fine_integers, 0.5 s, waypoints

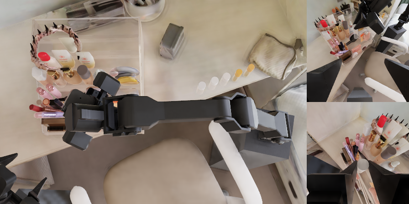R 213 107 240, 54 43 -73, 68 -73 7, 21. L 94 258 292, 42 -65 -63, -84 -54 0, 86. Camera -53 5 1179, 22 -8 -97, -34 -94 0
21343,10685,24036,-25332,-10428,-10454,2055,9427,25756,29178,22095,-12092,10481,8600

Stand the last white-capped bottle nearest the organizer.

19838,9330,26153,-25352,-10427,-10412,1688,9550,25557,28951,22240,-12215,10209,8600
